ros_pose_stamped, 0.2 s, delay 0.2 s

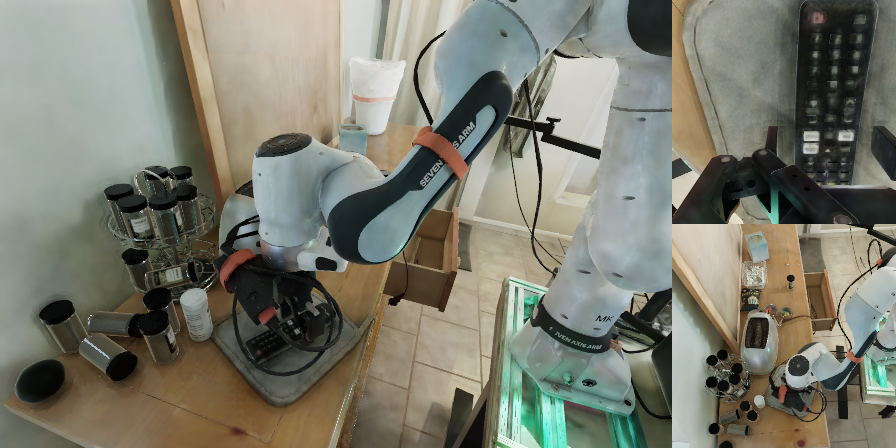R 455 282 315, -2 -1 -100, 90 -44 -1, 71. Camera 236 610 795, 36 -76 -54, -89 -45 5
pose: {position: {x: 0.4548, y: 0.2823, z: 0.3145}, orientation: {x: 0.848, y: 0.530, z: -0.012, w: 0.001}}
gripper: {position: 0.0707}

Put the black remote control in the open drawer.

pose: {position: {x: 0.4579, y: 0.2876, z: 0.3141}, orientation: {x: 0.848, y: 0.531, z: 0.000, w: -0.001}}
gripper: {position: 0.0301}
